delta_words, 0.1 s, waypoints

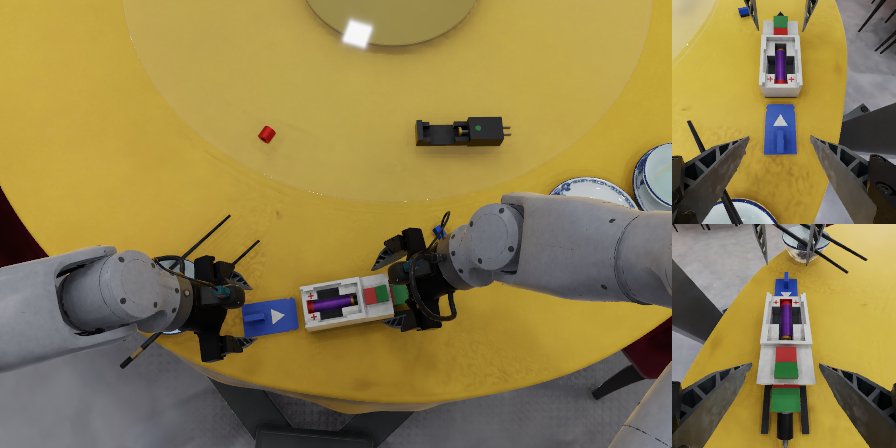R 68 885 184, -58 81 -8, -15 -1 99, 77. L -132 888 154, 50 86 7, 15 -1 -99, 73. Camera 940, 0 95 31, 100 0 0

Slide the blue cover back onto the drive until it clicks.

R left 1 down 8 tipaway 0 open 1 L right 0 tipaway 0 open 1
